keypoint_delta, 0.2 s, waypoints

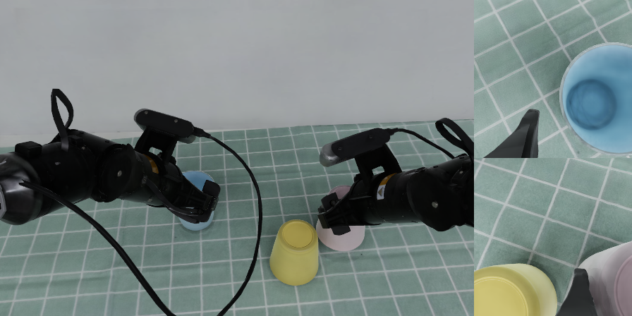R 145 486 348, -21 83 51, 92 -1 40, 61. L -98 471 369, 24 84 49, 90 -1 -43, 100. Camera 575, -2 74 68, 100 3 0

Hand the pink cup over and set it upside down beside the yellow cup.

R500519496502495505491497500 L508525516504498500496497504
